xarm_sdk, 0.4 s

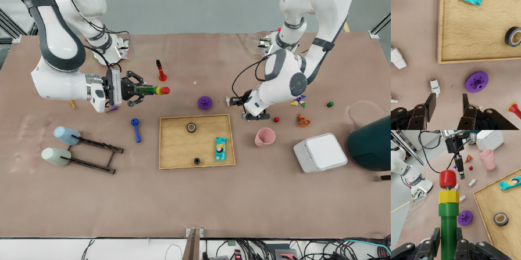R 426 -170 294, -28 79 -54, 86 -4 -51, 24. L 405 203 142, -30 -37 -88, 17 -93 33, 39. Camera 829 28 933, -34 -2 -94, 0 100 -2
right.set_servo_cartesian([425.7, -170.2, 294.4, -136.4, -41.8, 54.7])
right.set_gripper_position(235)
left.set_servo_cartesian([404.9, 202.5, 142.5, 159.5, 19.8, 2.9])
left.set_gripper_position(386)

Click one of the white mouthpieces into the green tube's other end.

right.set_servo_cartesian([470.1, -109.5, 318.3, -133.3, -40.0, 50.3])
right.set_gripper_position(5)
left.set_servo_cartesian([410.2, 239.3, 123.2, 170.6, 12.5, 14.6])
left.set_gripper_position(380)
